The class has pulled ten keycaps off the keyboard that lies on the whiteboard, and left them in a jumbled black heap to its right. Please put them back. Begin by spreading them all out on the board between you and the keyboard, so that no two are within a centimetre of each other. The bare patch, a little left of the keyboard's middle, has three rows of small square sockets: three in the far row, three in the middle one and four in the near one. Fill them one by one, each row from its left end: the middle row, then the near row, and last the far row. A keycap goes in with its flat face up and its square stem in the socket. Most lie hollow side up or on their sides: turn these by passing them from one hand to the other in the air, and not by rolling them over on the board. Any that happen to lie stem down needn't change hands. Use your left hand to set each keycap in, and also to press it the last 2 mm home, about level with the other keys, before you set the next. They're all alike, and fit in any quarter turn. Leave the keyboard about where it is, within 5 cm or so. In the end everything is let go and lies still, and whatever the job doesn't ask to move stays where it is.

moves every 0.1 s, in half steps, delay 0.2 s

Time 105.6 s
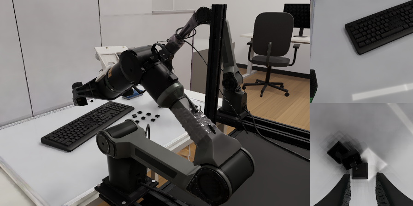C521 R510618548500600501492499600024 L456561411445556562574500567100

R500510494
R499504496
R497500497
R497500497
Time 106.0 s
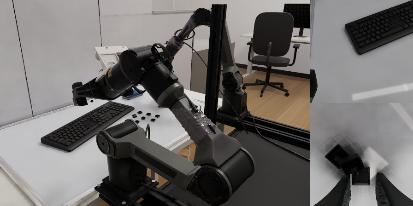C521 R510620547501600500493500600024 L456561411445556562574500567100

hold
hold
hold
hold
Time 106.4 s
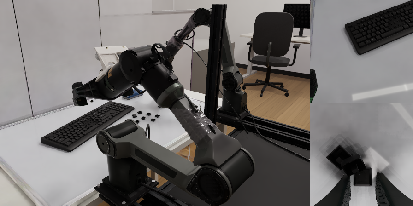C521 R510621547501600499493501600024 L456561411445556562574500567100

hold
R500500500500500500485
R500500500500500500486
R500498500500500500493
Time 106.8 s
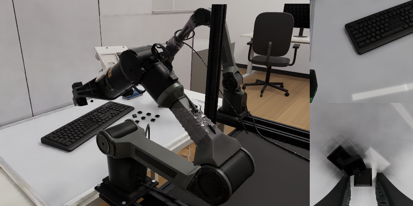C521 R510621547501600499493501600021 L456561411445556562574500567100

R500498500500500500494
R500500500500500500494
R500500500500500500495
R500472500500500500505
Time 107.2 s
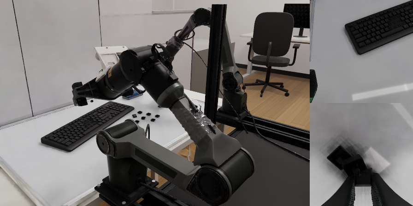C521 R510621547501600499493501600016 L456561411445556562574500567100

R500444500
R499422501
R500412500
R501438499
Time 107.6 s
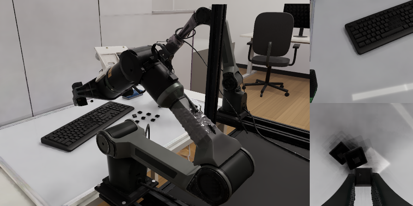C521 R510616547501600499493501600016 L456561411445556562574500567100

R503466497
R501488496
R500494497
R499494499
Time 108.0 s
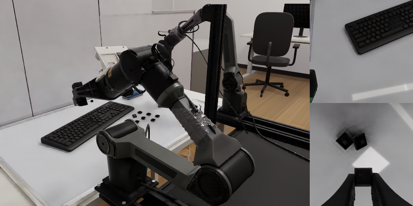C521 R510608547501600499494501600016 L456561411445556562574500567100

R499494499
R499494499
hold
hold
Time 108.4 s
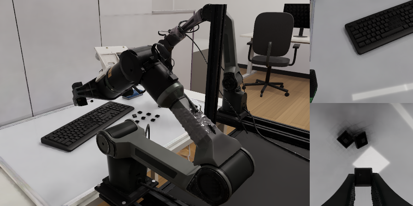C521 R510607547501600499494501600016 L456561411445556562574500567100

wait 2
R480502478500486500500
R461504454500474500500
R458504451500472500500
R457510444499468499500
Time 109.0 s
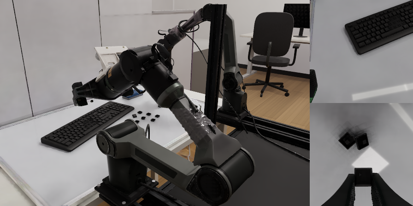C521 R508606546500600499491501600016 L456561411445556562574500567100

R455512440499466499500
R462512450499470499500
R458512445499468499500
R455512440500466497500
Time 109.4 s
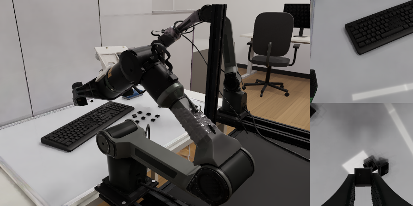C521 R500607536499600499473501596016 L456561411445556562574500567100

R461512448500470497500
R460512444500468497500
R455512443500464497500
R461512451500470497500
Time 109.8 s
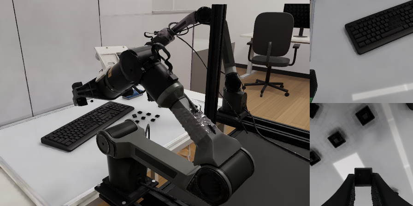C521 R491607527499600498456501590016 L456561411445556562574500567100

R460512447499468499500
R458512443500466497500
R462512450500468497500
R460512444500466497500
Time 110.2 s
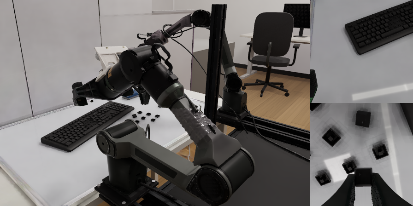C521 R483608518499600498441501581016 L456561411445556562574500567100

R457514441500464497500
R464514448500470497500
R461514445499468499500
R458516443499466499500
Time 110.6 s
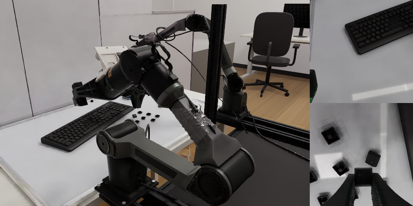C521 R475609508499600497427501568016 L456561411445556562574500567100

R461516448500470497500
R470526454500470497500
R477534464500474497500
R480538469500476497500
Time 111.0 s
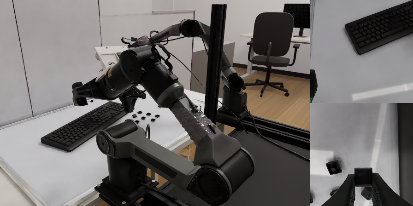C521 R467610499499600497416501555016 L456561411445556562574500567100

R484536473500480497500
R488528480501484499500
R496526487501490499500
R498526493500492500500
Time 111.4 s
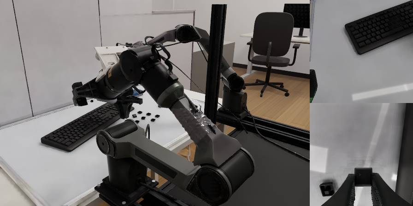C521 R464615493500600496410501544016 L456561411445556562574500567100

R500526497
R499528499
R501532499500496497500
R504534499
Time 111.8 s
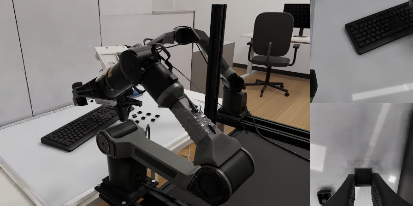C521 R463617492500600496408501540016 L456561411445556562574500567100

R504528499
R501518499
R500514500
R500512500
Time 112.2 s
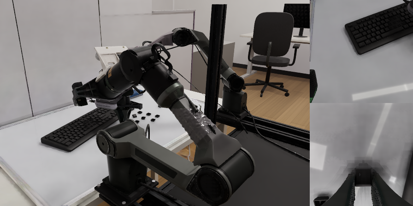C521 R464620492501600496408503539016 L456561411445556562574500567100

R500512500
R503510500
R503506500
R503504500
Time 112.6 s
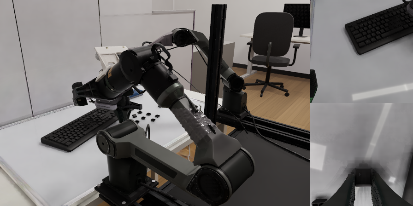C521 R463620492501600496408502539016 L456561411445556562574500567100

R503504500
R503504500
R503504500
R503504500
R503504500
R503504500
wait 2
R501502501500500500514
R501502501500500500508
hold
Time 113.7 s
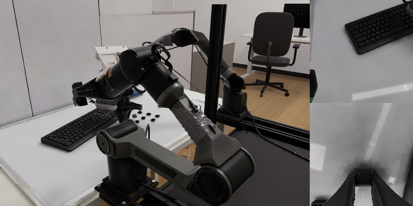C521 R463621492501600496408502539018 L456561411445556562574500567100

hold
hold
hold
hold
